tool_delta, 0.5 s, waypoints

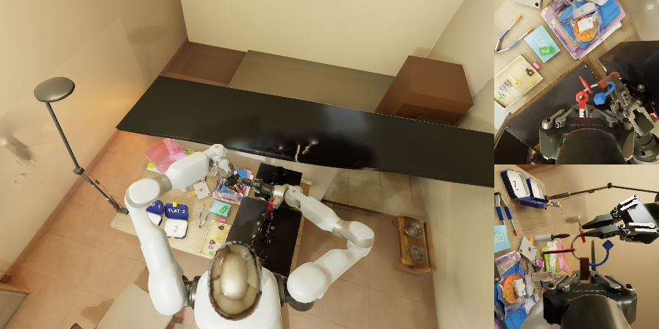R -7 1150 674, -89 15 42, -7 -98 20, 17. L -31 1135 601, 30 95 -7, 79 -21 57, 12. Camera 1455, 1 83 56, 100 -1 0

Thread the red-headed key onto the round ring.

R500500500500500500484 L501497514481511504488
